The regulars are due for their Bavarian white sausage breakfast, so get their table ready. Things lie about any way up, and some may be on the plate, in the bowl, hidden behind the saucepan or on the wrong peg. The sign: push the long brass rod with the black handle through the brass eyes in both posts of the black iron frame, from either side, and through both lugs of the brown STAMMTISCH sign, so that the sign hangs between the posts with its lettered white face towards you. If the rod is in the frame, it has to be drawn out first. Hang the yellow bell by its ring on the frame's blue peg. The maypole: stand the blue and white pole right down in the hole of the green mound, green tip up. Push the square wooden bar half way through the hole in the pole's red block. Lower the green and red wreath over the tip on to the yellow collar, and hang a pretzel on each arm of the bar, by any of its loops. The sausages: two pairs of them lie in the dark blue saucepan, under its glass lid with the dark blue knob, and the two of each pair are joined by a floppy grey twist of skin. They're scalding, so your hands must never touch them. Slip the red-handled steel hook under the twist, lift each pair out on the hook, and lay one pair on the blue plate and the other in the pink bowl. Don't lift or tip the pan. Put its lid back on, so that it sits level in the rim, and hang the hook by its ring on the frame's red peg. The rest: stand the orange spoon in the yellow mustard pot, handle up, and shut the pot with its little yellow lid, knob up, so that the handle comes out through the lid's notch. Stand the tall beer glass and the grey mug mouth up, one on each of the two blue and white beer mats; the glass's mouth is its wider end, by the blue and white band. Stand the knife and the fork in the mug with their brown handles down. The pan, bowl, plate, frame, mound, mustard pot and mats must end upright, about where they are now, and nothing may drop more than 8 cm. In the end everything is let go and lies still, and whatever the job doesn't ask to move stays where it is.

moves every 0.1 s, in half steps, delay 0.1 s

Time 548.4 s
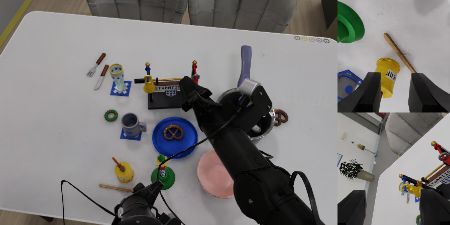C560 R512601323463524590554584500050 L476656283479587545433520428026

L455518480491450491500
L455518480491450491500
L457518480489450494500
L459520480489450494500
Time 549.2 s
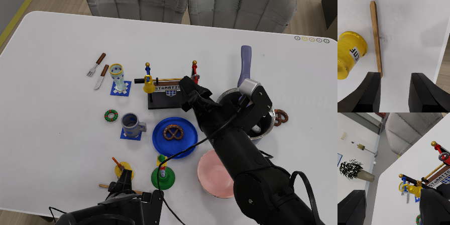C560 R512601323463524590554584500050 L466659280474593525483521404026

L467516483489450494500
L469516482489450494500
L471516480489450496500
L473516480489450496500
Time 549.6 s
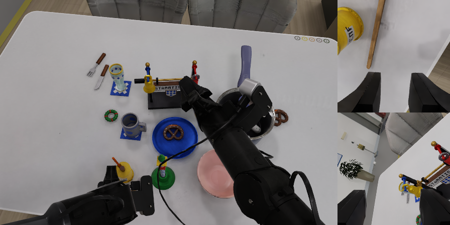C560 R512601323463524590554584500050 L462659280474595516510519402026

L475516481487450496500
L475516483487450494500
L479516483487450494500
L483516482487450494500
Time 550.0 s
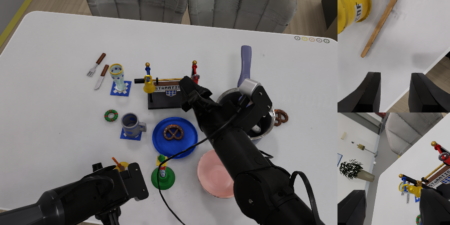C560 R512601323463524590554584500050 L459660280476597507536516408026

L486516484485450494500
L487516484485450494500
L490514485485450494500
L492514485485448494500
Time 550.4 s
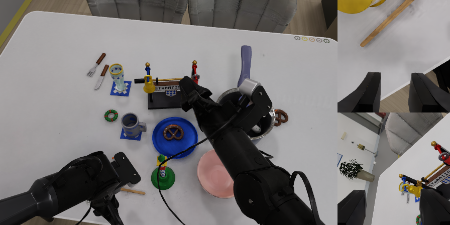C560 R512601323463524590554584500050 L457661280480598498560510420026

L494514487485448494500
L496514486485448494500
L498514488485448494500
L498514488483448492500
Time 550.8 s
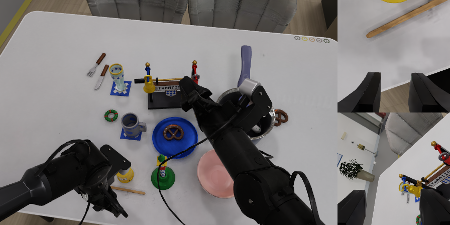C560 R512601323463524590554584500050 L455661281486599491579505439026

L500514488483448492500
L502514488483450492500
L502516488483450492500
L504516489483448492500
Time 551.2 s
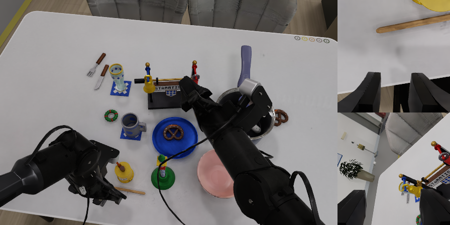C560 R512601323463524590554584500050 L454661282494599484593500462026

L504516489483448492500
L505514491481450493500
L506516487483464494500
L510516484487480496500
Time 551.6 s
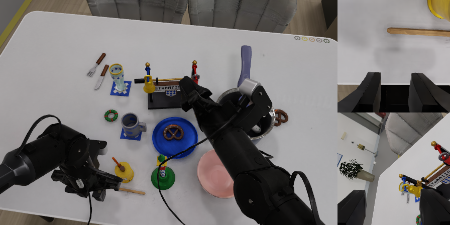C560 R512601323463524590554584500050 L453661284502598480599496487026

L512514482490490498500
L512516482490492498500
L512516482490494498500
L512516482489494496500
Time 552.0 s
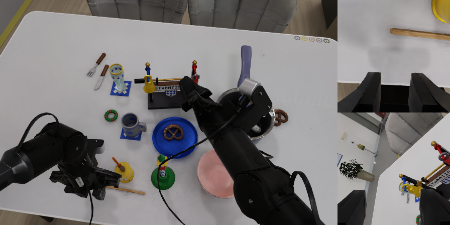C560 R512601323463524590554584500050 L453661284503598479600495491026

L508512485492496497500
L505508491494498499500
L503504495
hold
